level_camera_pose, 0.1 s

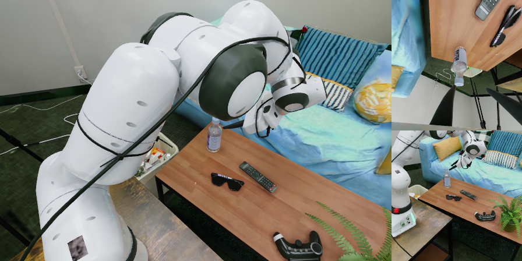R 132 581 638, -73 63 26, -32 2 -95, 76. Camera 808, 1 71 71, 100 -1 0
R533645410427563526468502405076

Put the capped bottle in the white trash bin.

R535645412423556532462500408070
